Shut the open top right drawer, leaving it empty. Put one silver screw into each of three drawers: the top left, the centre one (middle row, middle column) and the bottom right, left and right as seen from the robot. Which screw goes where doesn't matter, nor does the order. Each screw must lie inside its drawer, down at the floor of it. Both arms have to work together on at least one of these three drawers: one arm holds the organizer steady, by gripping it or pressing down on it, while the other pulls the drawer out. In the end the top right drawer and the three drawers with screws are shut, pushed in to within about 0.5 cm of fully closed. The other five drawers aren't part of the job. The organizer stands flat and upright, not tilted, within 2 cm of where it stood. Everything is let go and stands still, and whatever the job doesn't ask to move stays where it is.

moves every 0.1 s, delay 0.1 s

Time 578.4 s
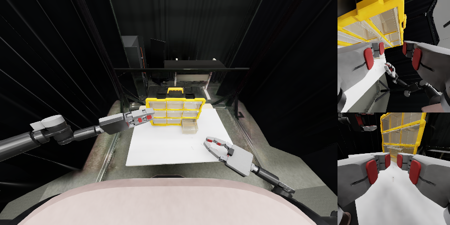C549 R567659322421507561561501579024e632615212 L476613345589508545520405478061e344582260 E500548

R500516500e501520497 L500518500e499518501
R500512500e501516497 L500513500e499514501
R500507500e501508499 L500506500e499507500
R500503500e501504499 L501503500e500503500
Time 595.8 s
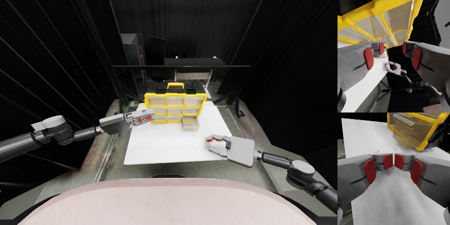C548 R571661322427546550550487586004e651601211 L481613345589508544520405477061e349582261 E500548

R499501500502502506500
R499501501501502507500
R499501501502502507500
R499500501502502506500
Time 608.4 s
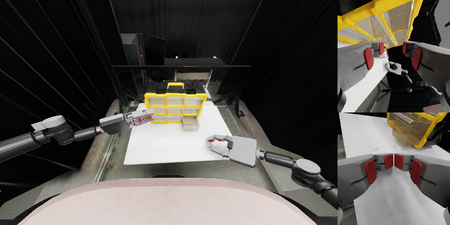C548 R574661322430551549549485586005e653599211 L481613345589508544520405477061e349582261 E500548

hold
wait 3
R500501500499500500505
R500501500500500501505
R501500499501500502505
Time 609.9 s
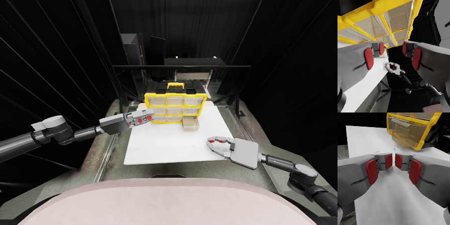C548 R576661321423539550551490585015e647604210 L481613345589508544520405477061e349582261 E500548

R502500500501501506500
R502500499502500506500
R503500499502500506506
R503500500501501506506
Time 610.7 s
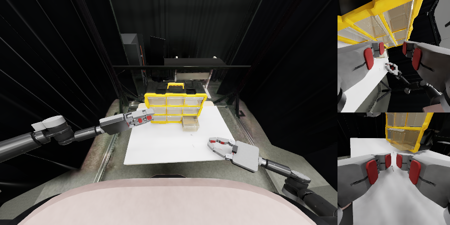C548 R578661320419525553553495584021e643609213 L481613345589508544520405477061e349582261 E500548

R502500500500501504500
R501500500501500503505
R502500499502500504500
R502501500501501503500
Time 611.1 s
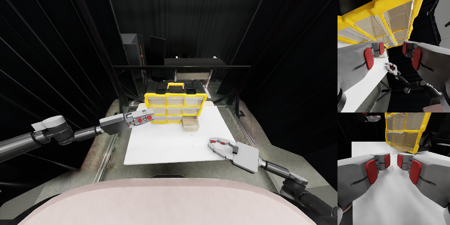C548 R578660320418519553554497584025e642610215 L481613345589508544520405477061e349582261 E500548

R501501500500500503500
R501500499501500505500
R502500500501501505500
R502500500501501505500
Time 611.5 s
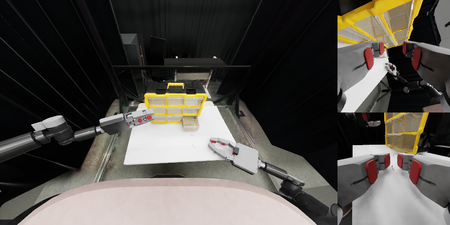C548 R579660319417514554555499584026e641612218 L481613345589508544520405477061e349582261 E500548

R502500500501500504500
R501501500501500503500
hold
hold
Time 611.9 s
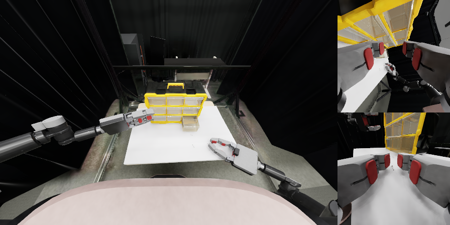C548 R580661319417508555555501584026e640613222 L481613345589508544520405477061e349582261 E500548

hold
hold
hold
hold
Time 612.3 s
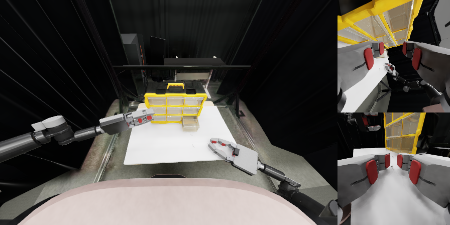C548 R580661319417508555555501584024e640613222 L481613345589508544520405477061e349582261 E500548

hold
hold
hold
hold
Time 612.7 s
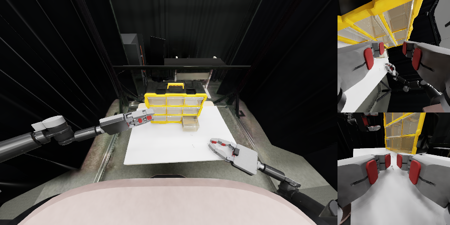C548 R580661319417508555555501584025e640613222 L481613345589508544520405477061e349582261 E500548

hold
hold
hold
hold
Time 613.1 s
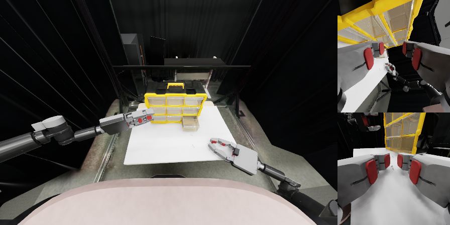C548 R580661319417508555555501584026e640613222 L481613345589508544520405477061e349582261 E500548

hold
hold
hold
hold
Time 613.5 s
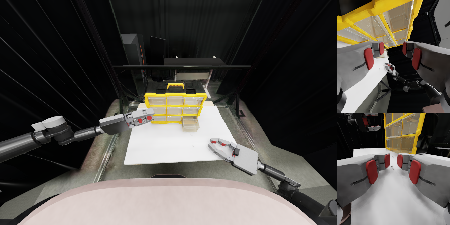C548 R580661319417508555555501584025e640613222 L481613345589508544520405477061e349582261 E500548

hold
hold
hold
hold
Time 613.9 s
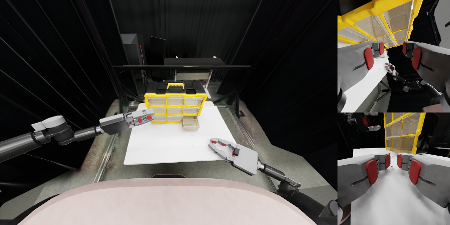C548 R580661319417508555555501584024e640613222 L481613345589508544520405477061e349582261 E500548

hold
hold
hold
hold
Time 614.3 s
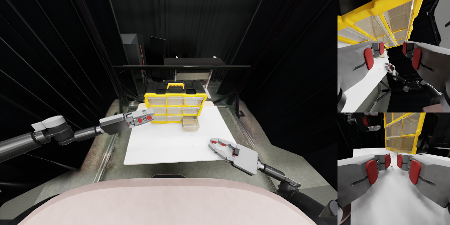C548 R580661319417508555555501584025e640613222 L481613345589508544520405477061e349582261 E500548

hold
hold
hold
hold
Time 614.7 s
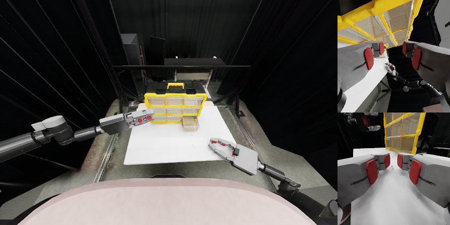C548 R580661319417508555555501584026e640613222 L481613345589508544520405477061e349582261 E500548

hold
hold
hold
hold
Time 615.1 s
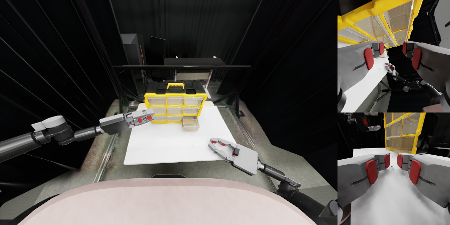C548 R580661319417508555555501584025e640613222 L481613345589508544520405477061e349582261 E500548

hold
hold
hold
hold
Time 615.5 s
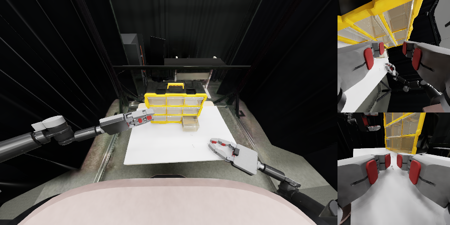C548 R580661319417508555555501584024e640613222 L481613345589508544520405477061e349582261 E500548

hold
hold
hold
hold
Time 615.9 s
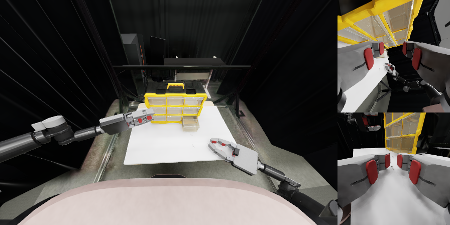C548 R580661319417508555555501584026e640613222 L481613345589508544520405477061e349582261 E500548

hold
hold
hold
hold
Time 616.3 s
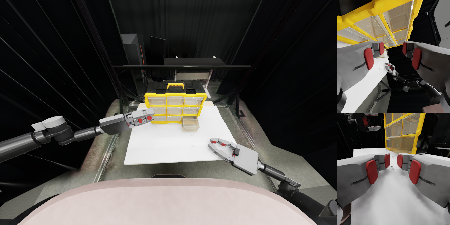C548 R580661319417508555555501584026e640613222 L481613345589508544520405477061e349582261 E500548

hold
hold
hold
hold
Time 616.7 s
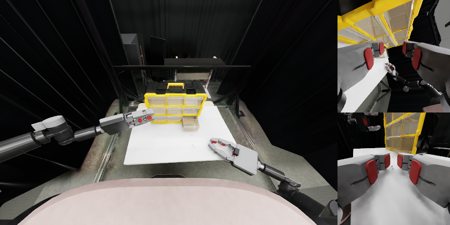C548 R580661319417508555555501584025e640613222 L481613345589508544520405477061e349582261 E500548

hold
R499504498
R497508496
R498506497
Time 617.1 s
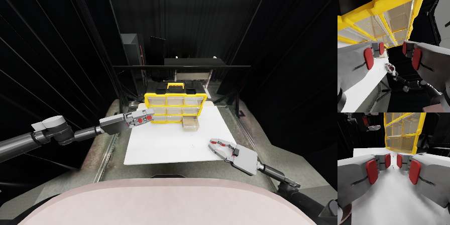C548 R579662319417508555555501584025e640613222 L481613345589508544520405477061e349582261 E500548

R499504499
R499506499
R499506499
R500505500
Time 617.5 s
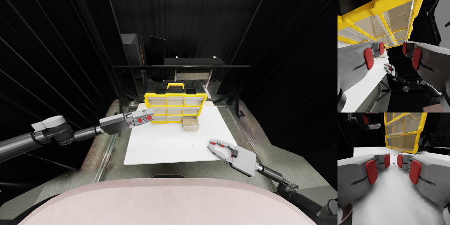C548 R579664318417508555555501584026e639614223 L481613345589508544520405477061e349582261 E500548

R500503499
R499501499
R498501498
R498501498
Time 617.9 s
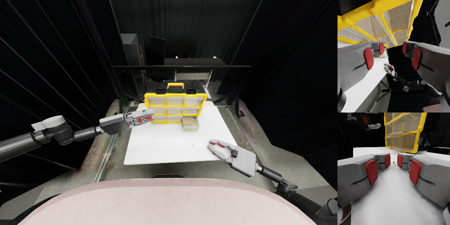C548 R579664318417508555555501583025e639614224 L481613345589508544520405477061e349582261 E500548

R499501498
R499501497e494503500
R499498499e494503500
R500496502
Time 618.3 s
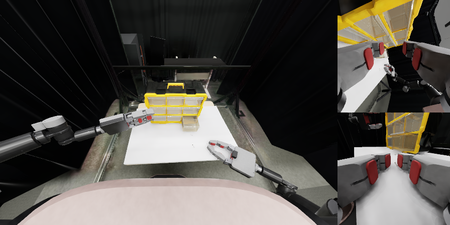C548 R578664317417508555555500584025e638615223 L481613345589508544520405477061e349582261 E500548

R500498503
R498500504
R497500504
R497500503
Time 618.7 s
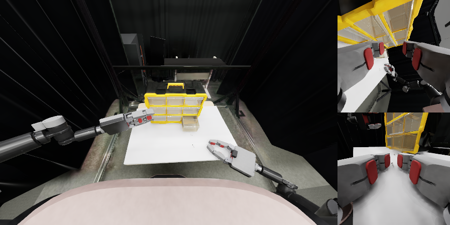C548 R578664318417508555555500583025e637615223 L481613345589508544520405477061e349582261 E500548

R498500503
R498500503
R498500503
R498500502
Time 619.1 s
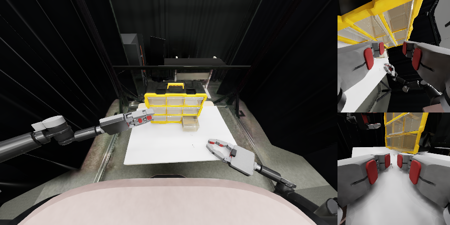C548 R577664319417508555555500583024e637615223 L481613345589508544520405477061e349582261 E500548

R498500502
R499501502
R499501502
R498501502
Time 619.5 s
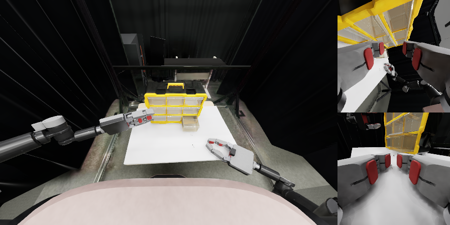C548 R576663320417508555555500583025e636615224 L481613345589508544520405477061e349582261 E500548

R498501502
hold
R500502500
R500503500
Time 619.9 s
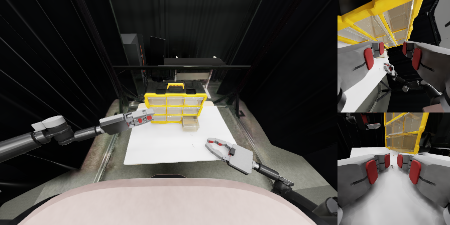C548 R576664321417508555555500583026e636616224 L481613345589508544520405477061e349582261 E500548

R500503500
R500502500
R500502500
R500503500e495503505
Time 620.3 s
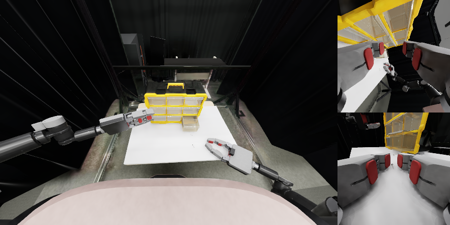C548 R576664321417508555555501583025e636616225 L481613345589508544520405477061e349582261 E500548

R500502500e495503505
hold
hold
hold
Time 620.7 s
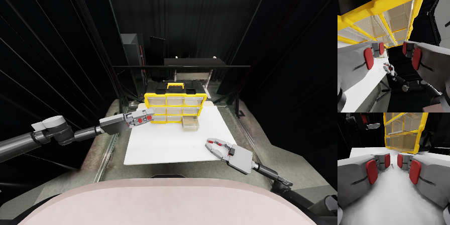C548 R576664321417507555555501583025e635616226 L481613345589508544520405477061e349582261 E500548

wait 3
R500499500
R500499501
R501501502
R501501502
R501500502
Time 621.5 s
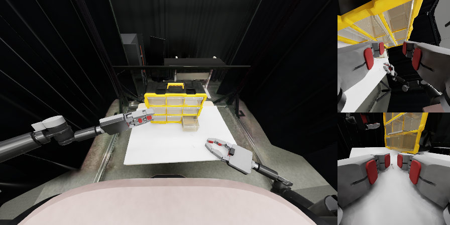C548 R576664321417508555555501583026e635616226 L481613345589508544520405477061e349582261 E500548

R501500502
R501501502
R501501502
R501501502
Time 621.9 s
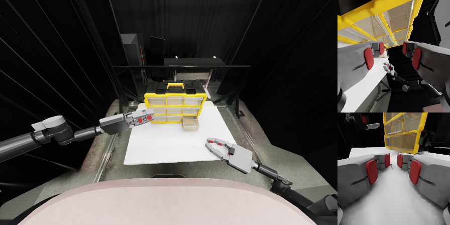C548 R576664322417508555555501583025e635616227 L481613345589508544520405477061e349582261 E500548

R501502501
R501502500
R500502500
hold
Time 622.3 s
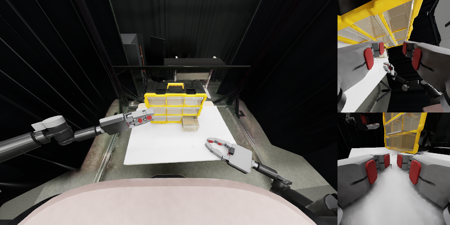C548 R576664322417507555555502583025e635616228 L481613345589508544520405477061e349582261 E500548

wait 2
R500498500
R500496500
R501498499
R500500497
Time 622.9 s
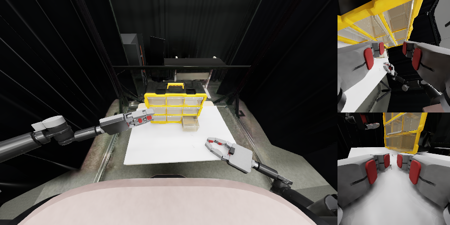C548 R576664322417508555555501583025e635616227 L481613345589508544520405477061e349582261 E500548

R500500497
R500500497
R500500497
R500501498
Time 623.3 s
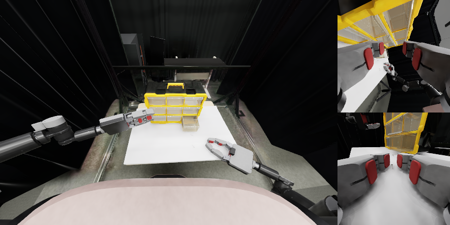C548 R576664321417508555555500583025e635616225 L481613345589508544520405477061e349582261 E500548

R500501498
R500501498
R500501497
R500500498
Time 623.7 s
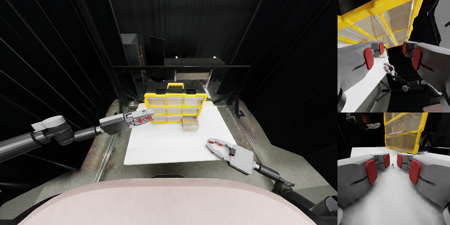C548 R576664320417508555555501583025e635616225 L481613345589508544520405477061e349582261 E500548

R500501499
R500503500
R500503500
R500502500
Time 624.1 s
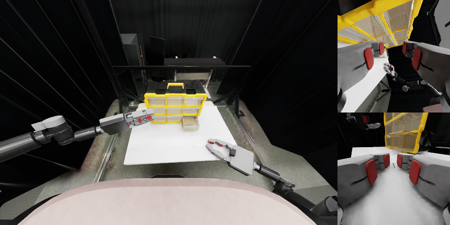C548 R577664320417508555555501583025e635616225 L481613345589508544520405477061e349582261 E500548

R500503500
R500503500
hold
hold
